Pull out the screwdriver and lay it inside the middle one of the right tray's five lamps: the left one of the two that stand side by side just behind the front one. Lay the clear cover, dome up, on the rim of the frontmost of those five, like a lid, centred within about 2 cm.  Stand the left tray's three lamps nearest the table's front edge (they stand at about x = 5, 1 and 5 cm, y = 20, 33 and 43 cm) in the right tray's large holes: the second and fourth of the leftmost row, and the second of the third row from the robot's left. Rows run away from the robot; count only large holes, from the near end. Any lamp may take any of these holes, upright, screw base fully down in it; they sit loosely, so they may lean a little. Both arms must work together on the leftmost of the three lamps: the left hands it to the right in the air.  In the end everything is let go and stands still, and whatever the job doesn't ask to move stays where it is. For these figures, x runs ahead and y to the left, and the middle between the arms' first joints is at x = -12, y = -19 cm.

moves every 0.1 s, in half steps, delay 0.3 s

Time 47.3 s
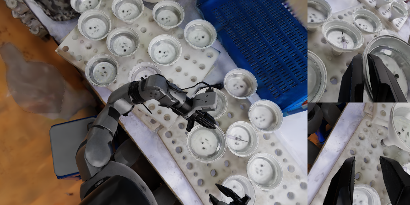C577 R539663226453570553546469583031e534629163 L546668268578543454470462413007e474663290

L527494479498508494493
L524490484498504494493
L521490487496502493493
L518490490496502493493
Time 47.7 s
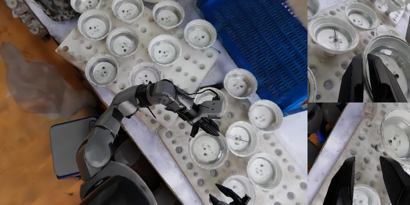C577 R539663226453570553546469583031e534629163 L549672264573545449465462415007e477663288

L517490493495502491493
L517494493495502494493
L519492491493502493493
L515492492495502494493
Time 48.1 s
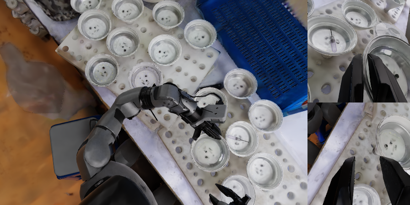C577 R539663226453570553546469583031e534629163 L550674262572546448463462415007e479663288

L514484495496500493493
L511482498496498493493
L513480499495498491493
L513478499495498491493
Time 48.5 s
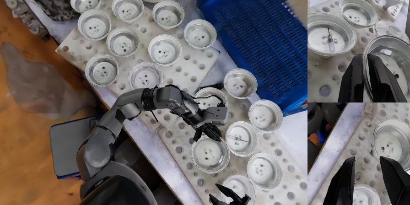C577 R539663226453570553546469583031e534629163 L551676260570546446461462416007e480663287

L513478499493498493493
L508482500495498494493
L506486500
L503490500
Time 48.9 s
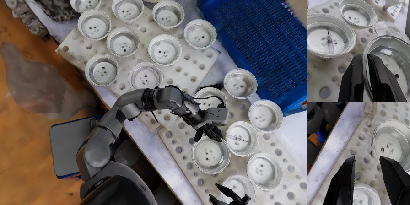C577 R539663226453570553546469583031e534629163 L552675260571545446461462416007e480664287

L501494499
L500496497
hold
hold
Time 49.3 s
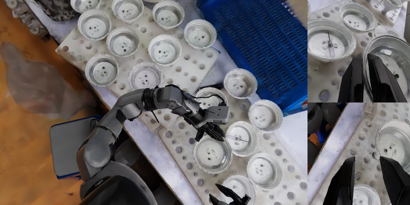C577 R539663226453570553546469583031e534629163 L552673260573543446461462416007e480664287

hold
hold
R497502508
R492506518
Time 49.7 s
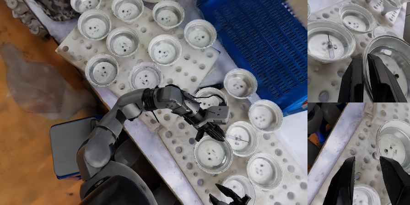C577 R539663226453570553546469583031e535630164 L552673260573542446460462417007e480664287

R484514533
R481520541
R473520545497502497500
R470518545496502496500
R479532537496502496500
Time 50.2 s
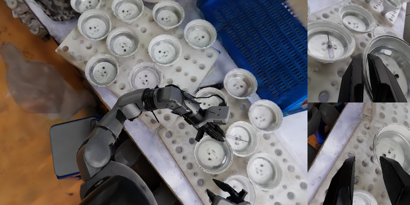C577 R536665232452570553546469583031e537632165 L552673260573542446460462417007e480664287

R494548529
R506550519
R508546512
R510528505499502499469
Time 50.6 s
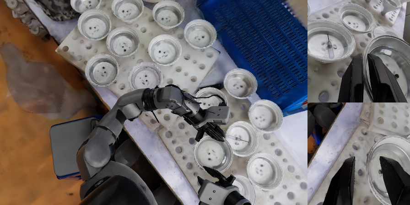C577 R532669239453571553546468583031e541636169 L552673260573542446460462417007e480664287

R504514502499502499469
R501504499499500499483
R497504497497500500494
R500504497497500500494
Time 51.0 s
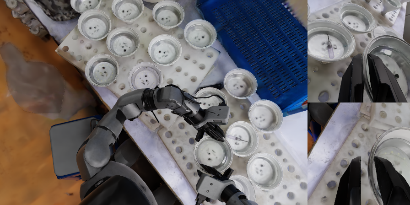C577 R533675241454571553547468583008e543639171 L552673260572543446460461417007e480664287

R500504497497500500494
R500504497 L501500501500500500519
L501500501500500500519
L501500501500500500514
R497496503 L500504503
R499496501 L500504503
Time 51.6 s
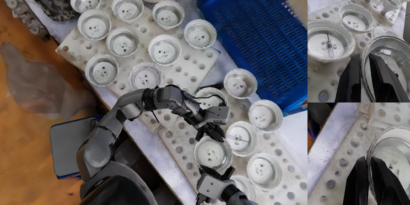C577 R533676240454572552547470583007e543639171 L552672260572542445460461417022e480664287

R500496503 L499504501
L500504503
L502482506
L506462510
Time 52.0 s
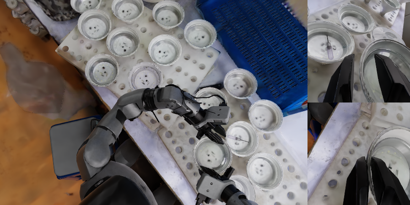C577 R533676240454572552547470583007e543639171 L552673260573542445460461417025e481663287

L490448522501496501500
L474446531500492500500
L450466540500488497500
L436480536500488494500
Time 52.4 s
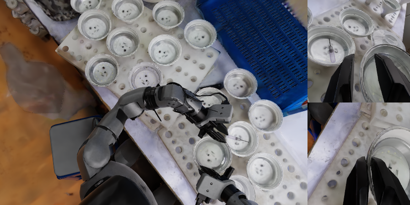C577 R533675240454572552546470583007e543639171 L553667262573543447461463416025e480661288

L437492529502490493500
R500504497501500501494 L437496529505494493500
R502508496503500503494 L436500533506494495500
R505512493504502504494 L431504537507492496500e416498511
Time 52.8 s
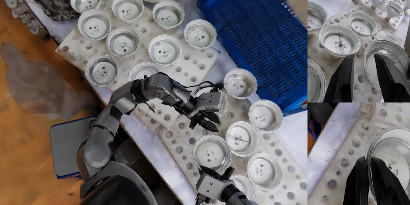C577 R533675240454572552546470583007e543639171 L544664270578542454468464412025e473660291

R508516491507504507494 L431504534509494495500e412494506
R508522485508504512494 L433504536510496494500
R506520486506502510494 L449500527509498492500
R509522486509502510494 L450502537513494494506
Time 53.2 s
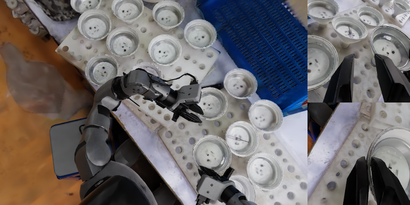C577 R533677240452569554548468582007e543639170 L532665278582543462473470409025e460662292

R509524486509504510494 L442502541516494494506
R508524485508504512494 L438506545517494495500
R503516489506502510494 L441500542519496494500
R502510493504500504494 L445498541520496496500
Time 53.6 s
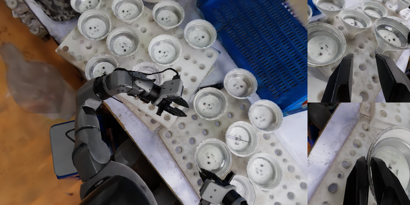C577 R535681237449563559552468579007e542641168 L521668283583544466475475406029e446660291

R500506497 L447498539523496496500
R500504497 L445498541524496497500
R497504497 L444500542526496499500
R497502497 L437502543527496500500
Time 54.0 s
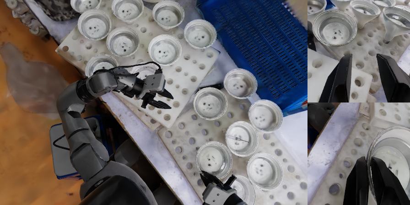C577 R535683236448559561553466578007e541643168 L510669290585545472477484404030e435659287

R497504497 L431502543530496500500
R500504497 L425504542532494503500
L424504541534494505500
L436504533528496504500
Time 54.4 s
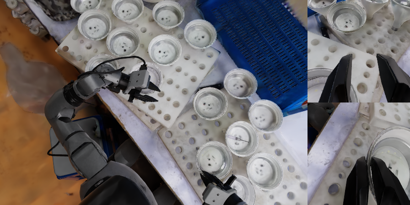C577 R535683236447559561553466578007e541643168 L499671296585549480479497402030e427660281

L432504529528494507500
L423508525528492510500
L415510525529490512500
L415508516528490513500
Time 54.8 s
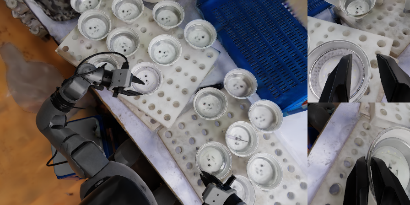C577 R535683236447559561553467578007e541643168 L488672302585552491481513403030e421662273

L414510512525488513500
L419510508522488513500
L440508505518492511500e476480457
L450510501515492511500e477474459
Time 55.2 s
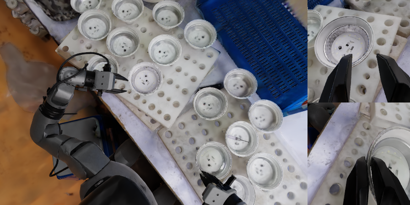C577 R535683236447559561553467578007e541643168 L473673305582557505487527405030e417663265

L456510499509492508500
L463506498510492505500
L466510498508492506500
L468512497505494509500
